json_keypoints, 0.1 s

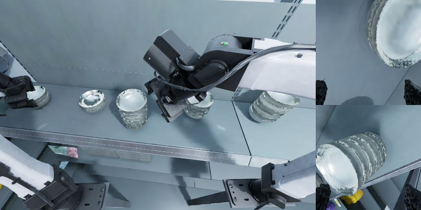R 231 32 214, 41 35 -84, -66 -52 -53, 80. L 352 572 114, 35 14 -93, 86 35 37, 80. Camera -35 44 527, 64 -3 -77, -3 -100 2
{"right": {"points": [182.4, -9.3, 315.8, 264.5, 58.3, 241.1, 198.3, 6.2, 187.7]}, "left": {"points": [310.8, 555.9, 225.4, 395.2, 589.9, 132.6, 309.6, 554.8, 95.5]}}

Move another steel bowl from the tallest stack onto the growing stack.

{"right": {"points": [182.8, -52.2, 309.7, 269.1, 1.9, 228.7, 194.6, -45.2, 180.3]}, "left": {"points": [289.3, 513.6, 245.6, 373.8, 539.2, 150.2, 284.3, 511.7, 115.7]}}
